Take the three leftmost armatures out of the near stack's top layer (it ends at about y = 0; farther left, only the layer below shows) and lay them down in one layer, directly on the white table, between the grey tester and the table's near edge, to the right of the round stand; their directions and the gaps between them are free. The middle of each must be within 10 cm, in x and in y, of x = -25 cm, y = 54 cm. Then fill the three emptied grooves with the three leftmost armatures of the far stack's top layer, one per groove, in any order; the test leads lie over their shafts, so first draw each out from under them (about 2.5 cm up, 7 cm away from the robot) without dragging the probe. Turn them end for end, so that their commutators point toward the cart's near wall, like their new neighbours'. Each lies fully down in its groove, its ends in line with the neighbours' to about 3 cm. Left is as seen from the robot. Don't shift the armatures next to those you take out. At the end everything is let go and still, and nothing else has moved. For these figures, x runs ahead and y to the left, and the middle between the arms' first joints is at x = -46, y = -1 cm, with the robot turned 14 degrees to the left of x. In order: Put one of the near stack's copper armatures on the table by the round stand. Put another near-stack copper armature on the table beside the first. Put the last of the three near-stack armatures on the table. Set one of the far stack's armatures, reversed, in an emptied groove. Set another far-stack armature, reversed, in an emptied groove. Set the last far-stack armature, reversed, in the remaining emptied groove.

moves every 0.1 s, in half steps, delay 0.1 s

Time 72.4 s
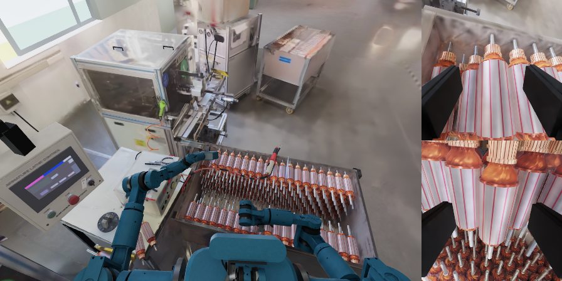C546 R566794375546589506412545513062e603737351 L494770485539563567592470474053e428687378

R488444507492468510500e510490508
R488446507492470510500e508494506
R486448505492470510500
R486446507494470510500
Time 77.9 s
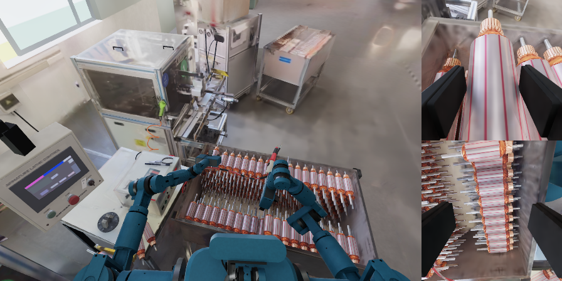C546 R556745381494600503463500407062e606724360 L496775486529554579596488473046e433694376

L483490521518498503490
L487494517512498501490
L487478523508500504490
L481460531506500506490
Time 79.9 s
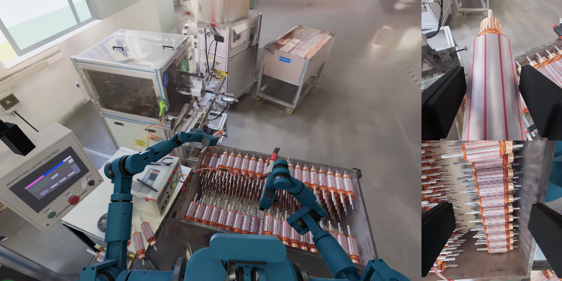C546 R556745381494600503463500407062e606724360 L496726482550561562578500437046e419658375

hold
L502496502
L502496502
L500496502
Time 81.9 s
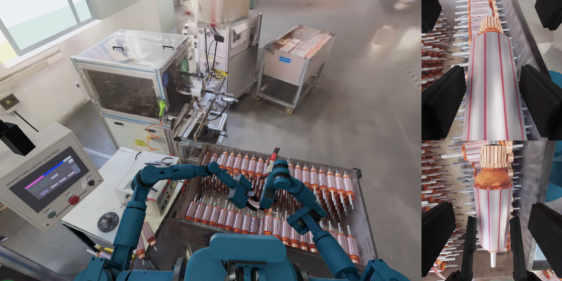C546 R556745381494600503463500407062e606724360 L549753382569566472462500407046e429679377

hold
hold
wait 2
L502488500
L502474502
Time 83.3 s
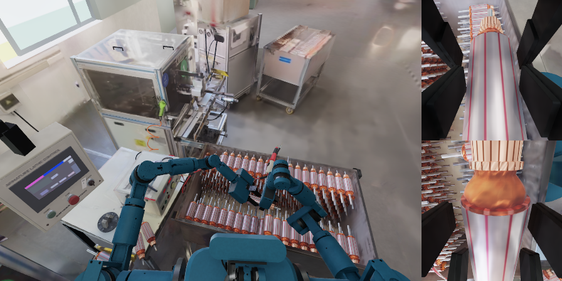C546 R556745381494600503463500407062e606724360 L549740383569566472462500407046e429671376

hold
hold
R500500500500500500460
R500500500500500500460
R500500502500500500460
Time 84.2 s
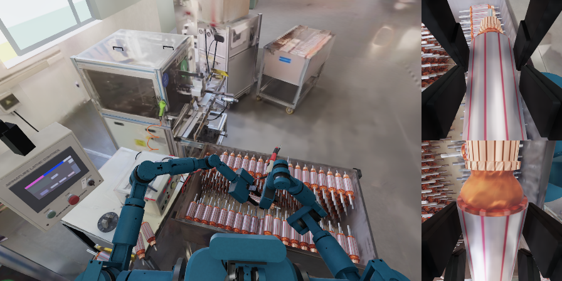C546 R555745381493600502463500407048e606724360 L549740383569566472462500407046e429671376

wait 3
L500498500500500500514
L500500500500500500507
hold
hold
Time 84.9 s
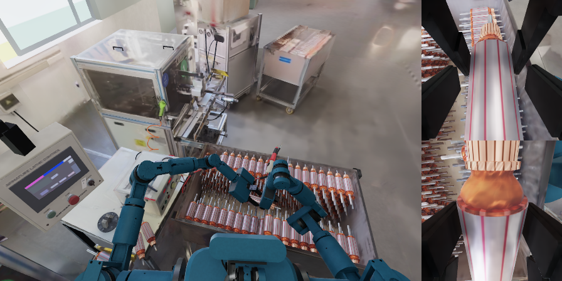C546 R556745380494600502463500407048e606724360 L550739383570566472462501407054e429670376

hold
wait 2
L488478507
L477458513
L465436530
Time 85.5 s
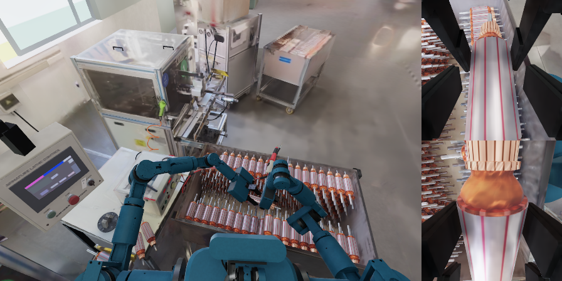C546 R556745380494600502463500407048e606724360 L547735385570566472462500407053e427668376

L460422544
L466428546
L474442537
L485470519
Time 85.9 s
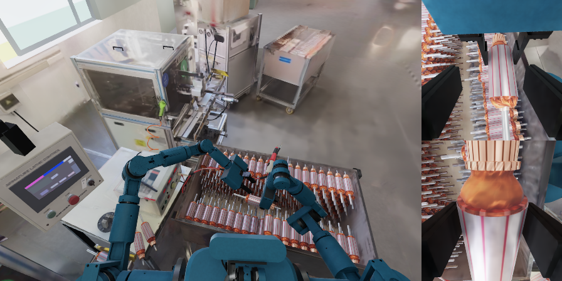C546 R556745380494600502463500407048e606724360 L541722392570566472462500407053e423662375

L496492506
hold
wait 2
L502506510498496500500e502504502
L508524536492480502500e506512502
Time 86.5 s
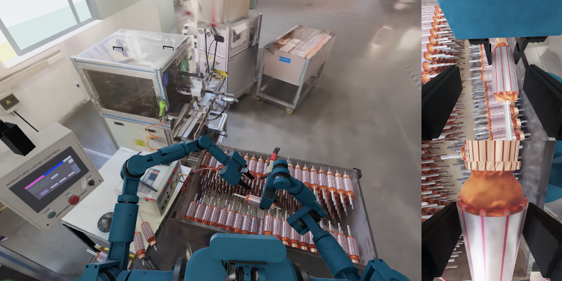C546 R556745380494600502463500407048e606724360 L540719394570566472463500407053e423661375

L511550574486460505500e512520503
L509574606482446507500e518528505
L500592632480432509500e524536505
L485606653478422507500e526542505
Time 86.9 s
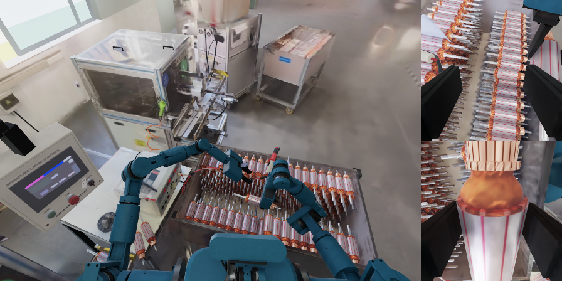C546 R556745380494600502463500407048e606724360 L541733417574567494504487401053e427666376

L466614664480416505500e528546505
L442614669484412503500e528550503
L424606664488412499500e528550501
L411594650492416496500e530550499
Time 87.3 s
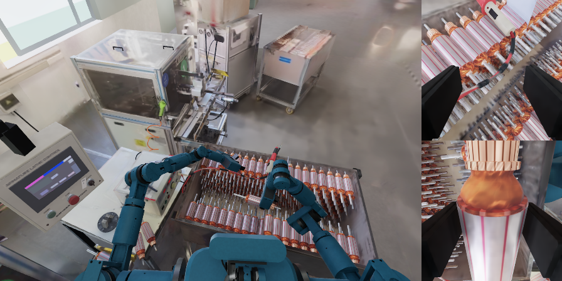C546 R556745380494600502463500407048e606724360 L530756453565568533564475427053e432676376

L404576633498426496500e526548499
L407556610502436494500e522542497
L418540586506448492500e518534497
L437526561506462494500e514526497
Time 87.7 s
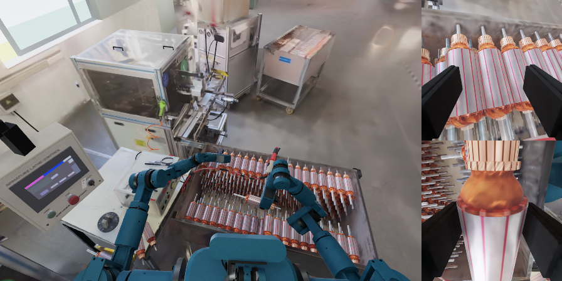C546 R556745380494600502463500407048e606724360 L513767476547565559588471462053e437684376

L464514534502478496500e508516498
L488504511502494500500e504506500
hold
hold
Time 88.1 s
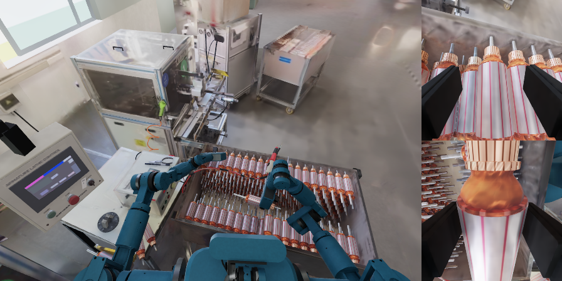C546 R556745380494600502463500407048e606724360 L506770482540563566592469474053e438687376

hold
hold
R498504500500502500490e500502500
R494512498500508498490e498502498
R490522496498516494490e494500498
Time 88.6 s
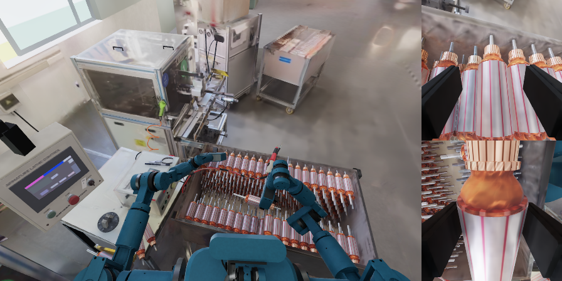C546 R555746380494600502462500408048e605724359 L506770482540563566592469474053e438687376

R486534497494524490490e490500498
R484544495493530486490e488500499
R484554493495534484490e486502497
R484562493495540482490e484502497
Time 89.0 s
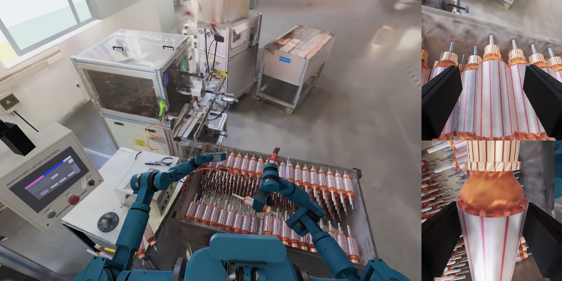C546 R552753380502600499444500417048e604724359 L506770482540563566592469474053e438687376

R486570493497546480490e482502497
R490574492501548478490e480504495
R494578492503550476490e478504495
R500582494507550476490e478504495
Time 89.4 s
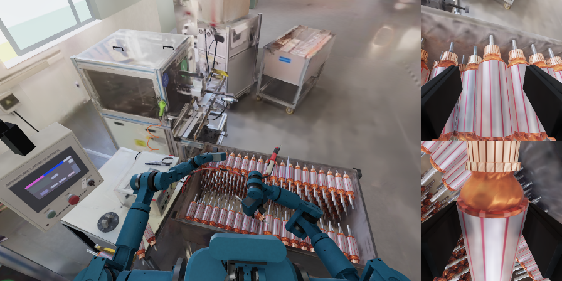C546 R549769378516599495419510442048e600725358 L506770482540563566592469474053e438687376

R506580496511550475490e478506493
R512578495513550473490e478506493
R514574497515548475490e478504493
R518570501517544477490e480506493
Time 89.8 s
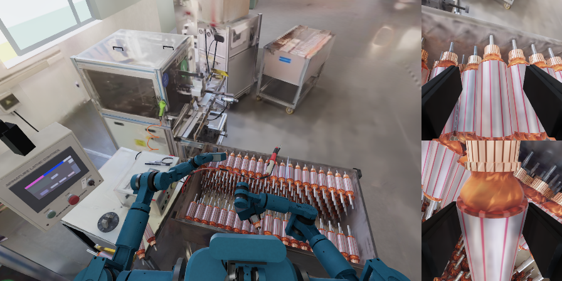C546 R550786377532595494407530478048e595726357 L506770482540563566592469474053e438687376

R522562503519540479490e482506493
R522554503519536481490e486506493
R522546505517530485490e488506495
R518536505514522489490e490504494
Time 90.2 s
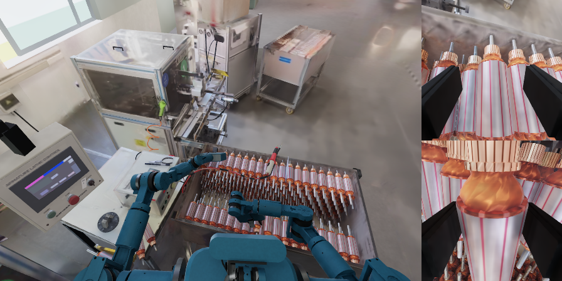C546 R555799378544590496411544514048e591727355 L506770482540563566592469474053e438687376

R514524503512516491490e492502496
R508514502508510494490e494502498
R502504502e496500498
hold
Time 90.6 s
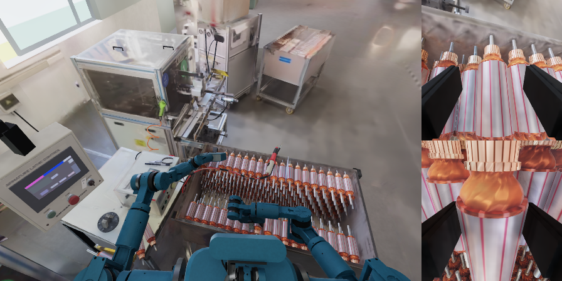C546 R557803379548588497415547523048e590728355 L506770482540563566592469474053e438687376

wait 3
R502502498
R502504498
R502504498
R502502498e501522488
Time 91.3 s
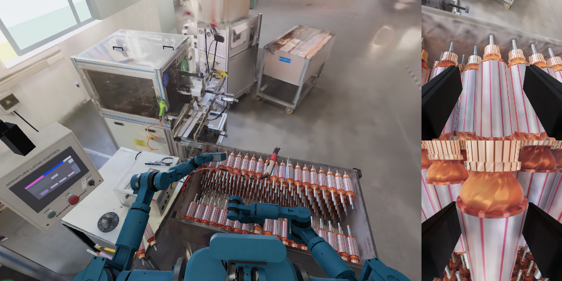C546 R557803378548588497415547523048e590729354 L506770482540563566592469474053e438687376

R502504498e501526486
R502506496
R502504498
R502504498502500500490
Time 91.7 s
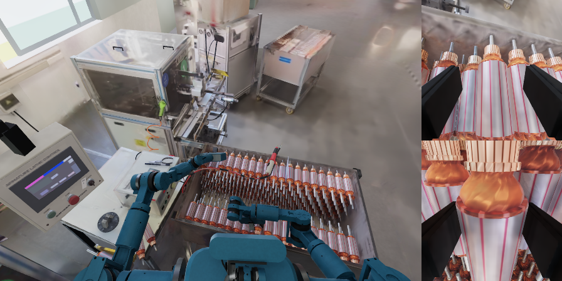C546 R557804378548588497415547523048e590732353 L506770482540563566592469474053e438687376

R502504498
R502504498e502518490
R502504498e499520488
R500504496
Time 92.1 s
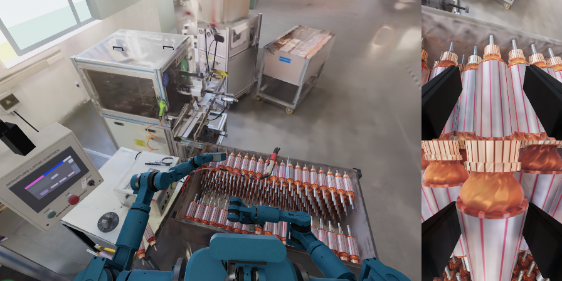C546 R558805378548588498415547523048e591733352 L506770482540563566592469474053e438687376

R502504498502498500490
R504504498
R502504496
R502502498
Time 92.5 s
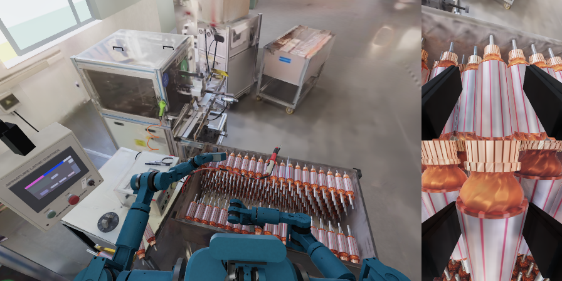C546 R558805377548588499415547523048e591735351 L506770482540563566592469474053e438687376

R502504498
R502504498e500514490
R504504498e500514490
R502504496
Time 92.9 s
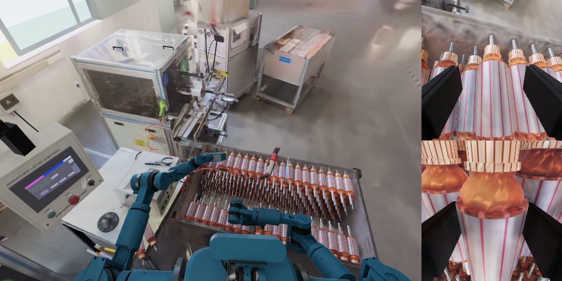C546 R559806377548588499415547523048e591736350 L506770482540563566592469474053e438687376

R502504498
R502504500
R502504500
hold
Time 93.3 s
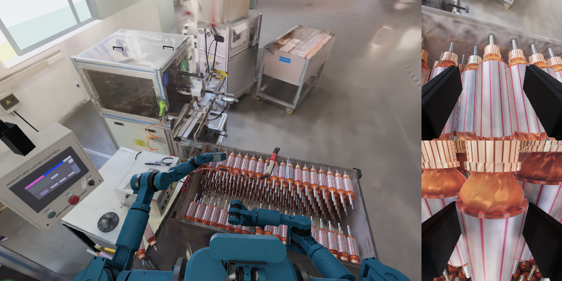C546 R559807376548588499415547523048e591737349 L506770482540563566592469474053e438687376

R502504500
R502504500
R502504498
R502504498
R504504500
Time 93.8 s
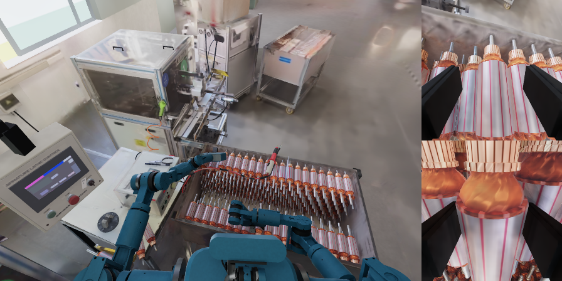C546 R559807376548588499414547523048e592737349 L506770482540563566592469474053e438687376

R504506500
R500500500
R500500500
R502500500
R500498498
R500498498
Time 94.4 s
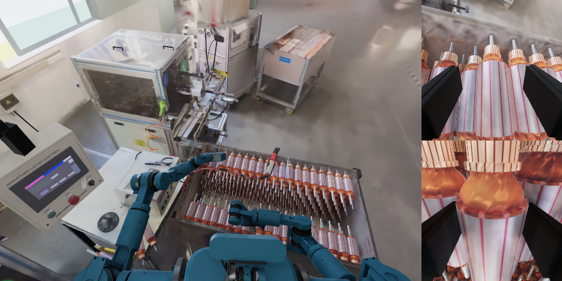C546 R559807376548588499414546522048e592737349 L506770482540563566592469474053e438687376

hold
R500500500500500500514
R500500500500498500506
hold
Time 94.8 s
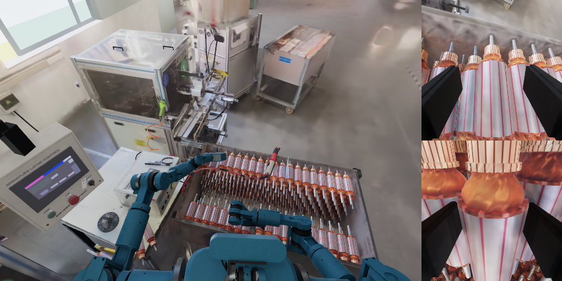C546 R559807376548588500415547523057e592737349 L506770482540563566592469474053e438687376

R500500498500500500495
hold
hold
hold
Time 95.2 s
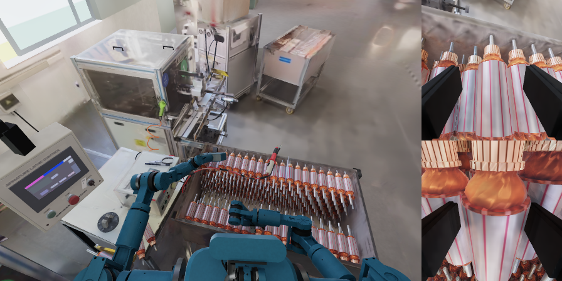C546 R559807376548588500415547523053e592737350 L506770482540563566592469474053e438687376

R490482502
R480462505
R478442507496488504509
R482428507494478508509
R492432506494472510500
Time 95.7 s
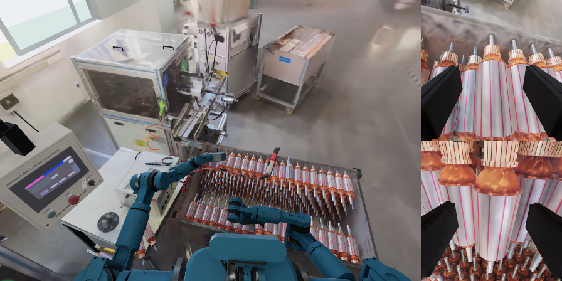C546 R556798377546589501413546517060e591734351 L506770482540563566592469474053e438687376

R498442504494470510500
R500444504494470510500e524496507
R500444504494470510500e522498505
R500444502494470510500
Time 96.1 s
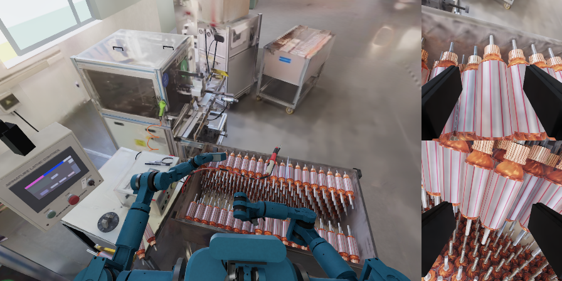C546 R555784378538592507408538491062e597729355 L506770482540563566592469474053e438687376

R500444502494470510500
R500444504494470510500
R500444504494468510500e512496503
R500444502494470510500e506502500
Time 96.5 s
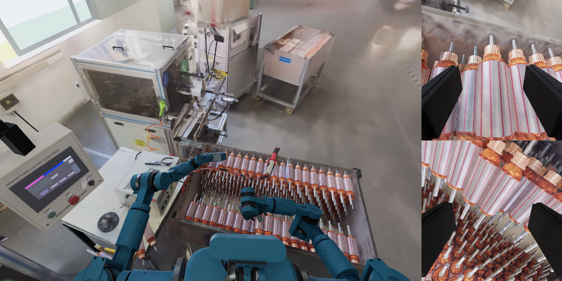C546 R556771379529595511410531468062e601726358 L506770482540563566592469474053e438687376

R498448500494472510500
R500470500498484506500
R500492502
hold
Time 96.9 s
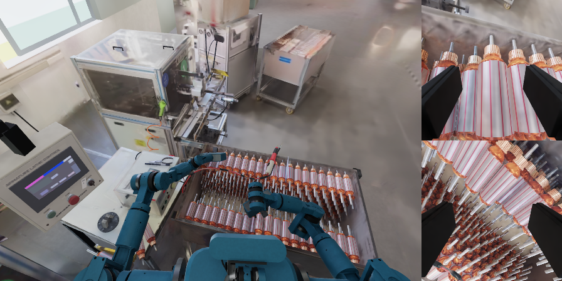C546 R555765379523597512414526456062e603725358 L506770482540563566592469474053e438687376

hold
R500496500498498500500e498498500
R500488500496490502500e500498502
R498480502492480506500e502498502
R496470504490472508500e504498502
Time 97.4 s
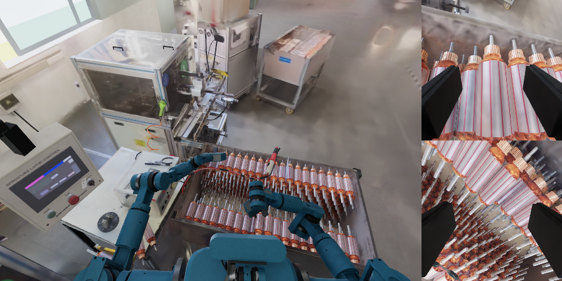C546 R555764379521597510416523451062e603725358 L506770482540563566592469474053e438687376

R496462504488466511500e504496504
R498458504489462515500e506496504
R500456506491460516500e508498502
R500456506493458516500e506498502
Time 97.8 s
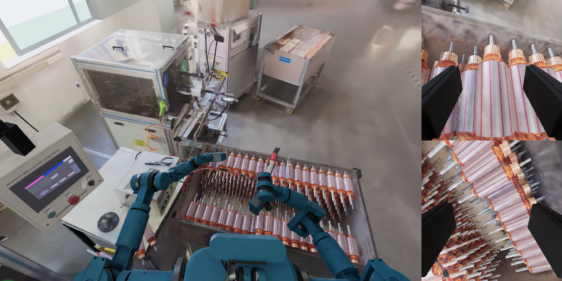C546 R555755380508599506434510426062e604725359 L506770482540563566592469474053e438687376

R500458504495458514500e506498504
R502462504495462514500e504498502
R502468504497468514500e504500502
R502476502498476510500e504500502
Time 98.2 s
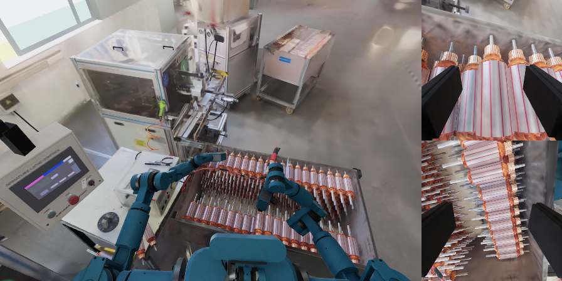C546 R555747381496600503458501409062e605724359 L506770482540563566592469474053e438687376

R502486500500488506500e502498502
R500494500e502500500
hold
hold
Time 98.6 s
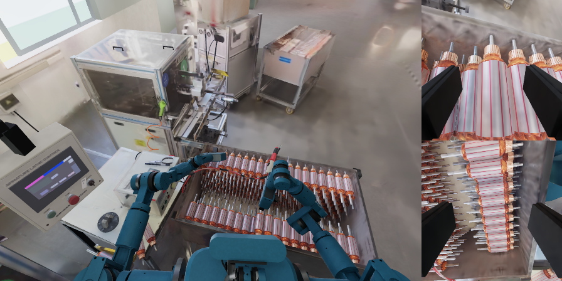C546 R555745381493600503462500407062e606724359 L506770482540563566592469474053e439688376

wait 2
L504512500
L508524500
L508528498
L510528498500498500500
L510528500e526526491
